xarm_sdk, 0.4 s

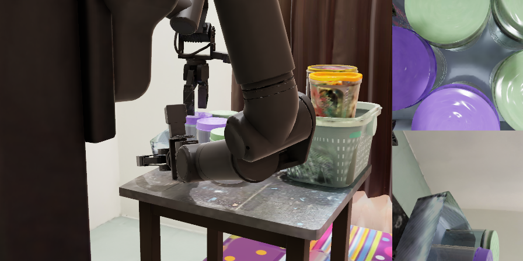R 398 169 37, 62 74 -26, 77 -64 0, 108. L 573 180 113, 0 0 -100, -97 -24 0, 108. Camera -621 -570 405, 82 52 -23, 53 -85 0
right.set_servo_cartesian([398.2, 169.2, 37.1, 179.6, -74.8, 50.5])
right.set_gripper_position(850)
left.set_servo_cartesian([573.0, 180.2, 112.6, 179.9, 0.2, -75.9])
left.set_gripper_position(850)

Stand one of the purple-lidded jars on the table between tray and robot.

right.set_servo_cartesian([398.3, 169.1, 37.0, 179.6, -74.8, 50.6])
left.set_servo_cartesian([573.5, 179.6, 103.7, 180.1, 0.1, -73.5])
